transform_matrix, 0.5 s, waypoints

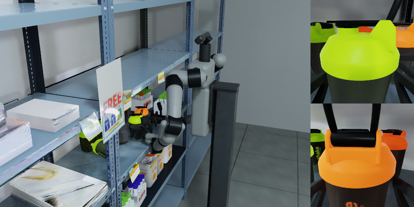R 372 -52 70, 90 39 18, 40 -92 1, 88. L 352 81 67, 77 -62 16, -63 -78 1, 88. Camera -406 1679 850, 35 -87 -34, -93 -37 0
right matrix: -0.166 0.399 0.902 0.372 -0.062 -0.917 0.395 -0.052 0.984 0.009 0.177 0.070; gripper: 0.088
left matrix: -0.122 -0.631 0.766 0.352 0.106 -0.776 -0.622 0.081 0.987 0.005 0.161 0.067; gripper: 0.088

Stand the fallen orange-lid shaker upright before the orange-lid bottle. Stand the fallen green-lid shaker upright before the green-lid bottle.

right matrix: -0.186 0.392 0.901 0.314 -0.084 -0.920 0.383 -0.075 0.979 -0.004 0.204 0.086; gripper: 0.090
left matrix: -0.138 -0.626 0.768 0.303 0.109 -0.780 -0.616 0.123 0.984 -0.001 0.176 0.080; gripper: 0.090
